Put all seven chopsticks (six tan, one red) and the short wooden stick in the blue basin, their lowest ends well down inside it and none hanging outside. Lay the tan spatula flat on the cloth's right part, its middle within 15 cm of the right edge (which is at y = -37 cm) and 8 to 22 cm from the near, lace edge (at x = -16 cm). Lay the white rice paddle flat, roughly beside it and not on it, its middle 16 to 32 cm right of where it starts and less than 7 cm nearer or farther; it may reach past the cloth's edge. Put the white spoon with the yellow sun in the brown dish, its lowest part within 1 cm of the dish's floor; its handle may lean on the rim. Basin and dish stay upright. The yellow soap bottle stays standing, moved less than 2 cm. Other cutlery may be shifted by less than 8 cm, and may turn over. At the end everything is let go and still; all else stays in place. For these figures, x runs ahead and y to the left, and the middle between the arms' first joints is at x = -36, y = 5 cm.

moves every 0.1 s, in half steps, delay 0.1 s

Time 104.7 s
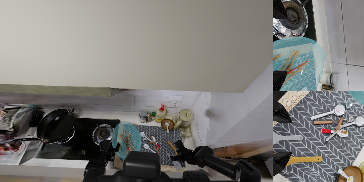C550 R582819347476591534581500559064e637702278 L452804371514557581598503481106e432756238

hold
hold
hold
hold
hold
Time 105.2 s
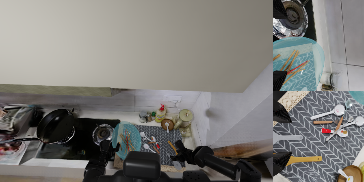C550 R583818347476591534581500559064e637702278 L452804371514557581598503481106e432756238

hold
hold
hold
hold
hold
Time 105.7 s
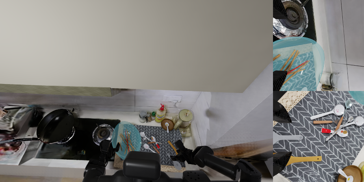C550 R583818347476591534581500559064e637702278 L452804371514557581598503481106e432756238

done
